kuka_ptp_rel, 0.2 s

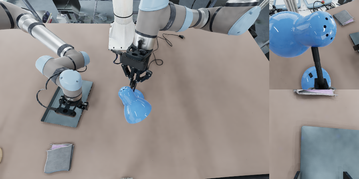R joints 43 -52 76 -90 101 65, 605 -309 25, 12 -32 -94, -22 -93 29, 87. L joints -39 -139 -97 -94 -100 -41, 566 34 253, 38 -19 -91, -44 -90 0, 13. Camera 803 6 704, -42 7 -91, 6 100 5

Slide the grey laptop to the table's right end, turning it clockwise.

R: PTP_REL {A1 0.12, A2 -0.49, A3 0.56, A4 -0.40, A5 0.58, A6 -0.36}
R: GRIP(87.6)
L: PTP_REL {A1 0.06, A2 -0.54, A3 0.53, A4 0.00, A5 0.05, A6 -0.03}
L: GRIP(0.0)
